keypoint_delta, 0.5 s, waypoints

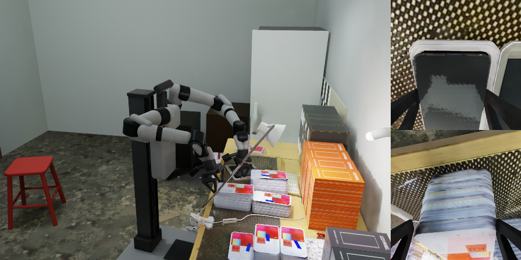R 101 774 1375, 32 93 -15, 39 1 92, 89. L 248 834 1639, 1 100 -1, -19 1 98, 70. Base. Camera 863, 0 34 94, 100 0 0

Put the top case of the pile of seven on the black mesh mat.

R499500499501501497503499507 L500501502502500491497500511 B500500500
